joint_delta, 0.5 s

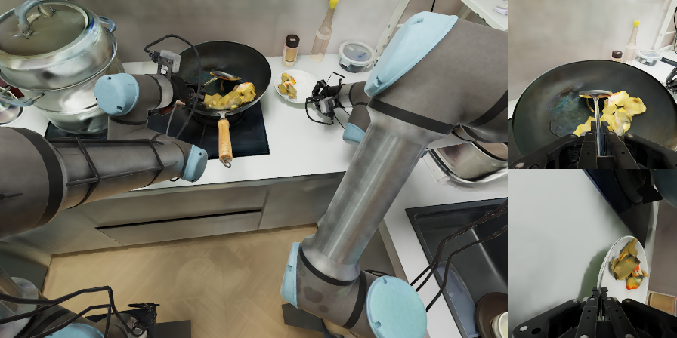R joints 59 -53 113 -177 -52 42, 697 -346 38, 62 35 -70, 63 30 72, 6. L joints 60 -70 122 -195 -94 182, 629 54 188, 65 -46 -60, -56 -83 2, 10. Camera 34 4 742, 48 -12 -87, -14 -99 6

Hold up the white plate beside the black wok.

R503515509460490520494 L493556532374511487490
